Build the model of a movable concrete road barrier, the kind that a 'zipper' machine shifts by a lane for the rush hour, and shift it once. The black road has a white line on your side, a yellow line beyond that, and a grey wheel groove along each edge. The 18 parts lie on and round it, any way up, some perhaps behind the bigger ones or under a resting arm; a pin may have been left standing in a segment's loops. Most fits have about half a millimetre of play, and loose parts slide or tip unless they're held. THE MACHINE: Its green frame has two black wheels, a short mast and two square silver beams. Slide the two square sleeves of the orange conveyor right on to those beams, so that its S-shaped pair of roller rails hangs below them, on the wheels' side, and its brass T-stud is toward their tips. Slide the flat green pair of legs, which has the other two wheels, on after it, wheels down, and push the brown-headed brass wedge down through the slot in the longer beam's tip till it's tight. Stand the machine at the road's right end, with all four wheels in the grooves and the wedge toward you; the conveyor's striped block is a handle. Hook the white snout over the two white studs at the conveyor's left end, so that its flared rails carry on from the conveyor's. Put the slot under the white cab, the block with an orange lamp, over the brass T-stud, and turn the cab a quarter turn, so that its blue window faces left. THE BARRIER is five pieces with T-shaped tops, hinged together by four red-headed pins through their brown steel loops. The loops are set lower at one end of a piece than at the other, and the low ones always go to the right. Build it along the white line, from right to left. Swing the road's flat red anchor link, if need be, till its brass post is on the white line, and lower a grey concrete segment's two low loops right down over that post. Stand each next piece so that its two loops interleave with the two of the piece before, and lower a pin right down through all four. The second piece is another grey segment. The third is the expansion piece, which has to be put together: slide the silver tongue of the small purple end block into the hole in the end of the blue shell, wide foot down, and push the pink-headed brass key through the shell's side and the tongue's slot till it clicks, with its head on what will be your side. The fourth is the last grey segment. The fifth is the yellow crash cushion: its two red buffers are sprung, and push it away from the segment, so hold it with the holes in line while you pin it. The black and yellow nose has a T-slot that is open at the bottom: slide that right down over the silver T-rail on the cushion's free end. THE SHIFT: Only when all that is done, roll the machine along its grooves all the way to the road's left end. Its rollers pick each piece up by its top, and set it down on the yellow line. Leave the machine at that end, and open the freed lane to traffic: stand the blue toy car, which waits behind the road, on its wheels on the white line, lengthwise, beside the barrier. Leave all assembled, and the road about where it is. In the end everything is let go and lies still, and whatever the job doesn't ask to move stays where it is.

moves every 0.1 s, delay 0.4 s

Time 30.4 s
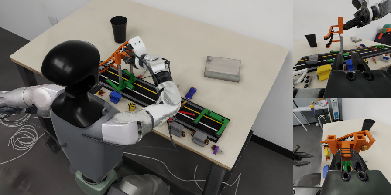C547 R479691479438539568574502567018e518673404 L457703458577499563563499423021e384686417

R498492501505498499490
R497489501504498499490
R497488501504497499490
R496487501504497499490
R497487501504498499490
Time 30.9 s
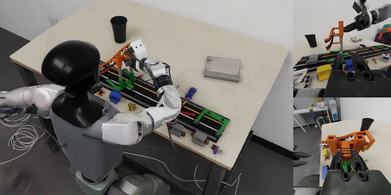C547 R480694479439537570576503565018e519675403 L457703458577499563563499423021e384686417

R496487501504498499490
R496488501503498499490
R498491502
R499495501
hold
hold
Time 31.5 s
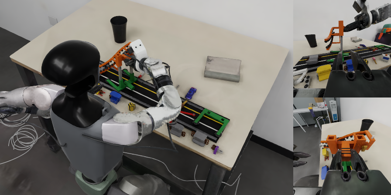C547 R480692479439536570575500566018e519675403 L457703458577499563563499423021e384686417

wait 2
R501502500501499500490
R502505500501498501490
R502509500
R502514499
R501515499
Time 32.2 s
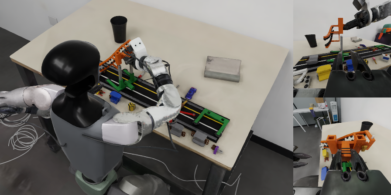C547 R480691479438535570575499566018e519675403 L457703458577499563563499423021e384686417

R500514499
R500512499
R500513499
R500515498
R500513499
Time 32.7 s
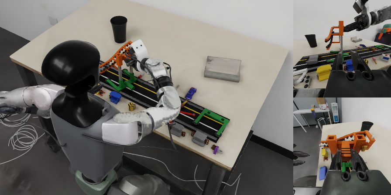C547 R480693479437533570574499567018e518676403 L457703458577499563563499423021e384686417

R500509499
R500507499
R500506498
R500506498
R500506498
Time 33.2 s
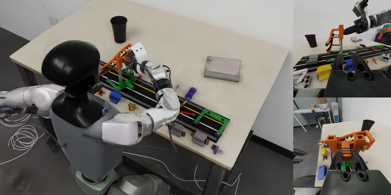C547 R480696479437533570574499568018e518678403 L457703458577499563563499423021e384686417

R500504499
R500502499
hold
hold
hold
